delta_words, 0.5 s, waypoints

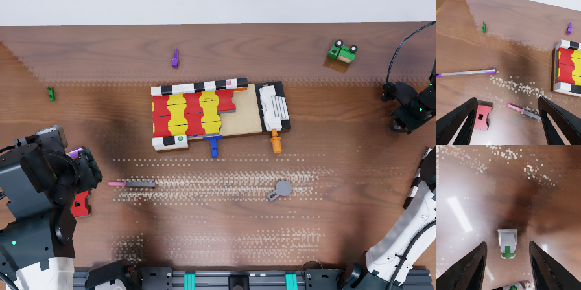R 479 770 347, 1 100 1, 83 -1 55, 46. L -308 582 190, -24 69 68, 94 1 33, 68. Camera 794, -2 93 35, 100 2 0

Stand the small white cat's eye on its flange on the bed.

R left 1 down 5 tipnear 1 close 5 L right 0 tipaway 0 open 1
